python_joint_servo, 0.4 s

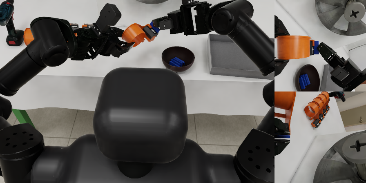R joints -86 -39 64 -86 -93 50 -2, 626 -48 165, 58 70 -41, 72 -68 -14, 10. L joints -66 49 -43 -124 76 61 15, 534 61 148, 73 -57 -39, -69 -64 -35, 47. Camera -216 -22 685, 68 5 -74, 5 -100 -2
right.servo_j([-1.492, -0.685, 1.110, -1.500, -1.621, 0.869, -0.043])
right.gripper.move(0.010)
left.servo_j([-1.149, 0.858, -0.752, -2.158, 1.324, 1.072, 0.266])
left.gripper.move(0.047)

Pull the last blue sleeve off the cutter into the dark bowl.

right.servo_j([-1.498, -0.675, 1.119, -1.487, -1.614, 0.877, -0.030])
right.gripper.move(0.000)
left.servo_j([-1.148, 0.860, -0.751, -2.159, 1.323, 1.071, 0.272])
left.gripper.move(0.000)
